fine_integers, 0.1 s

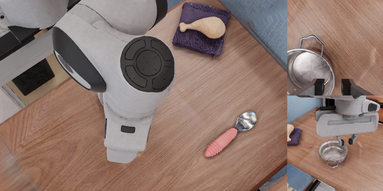R 319 -24 51, -18 -6 -98, 68 -73 -8, 22. Camera 515 -141 780, -25 22 -94, 65 76 0
31890,-2423,5094,-28996,-11519,2939,2245

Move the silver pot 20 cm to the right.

31413,-2693,3040,-29047,-11395,3048,2164
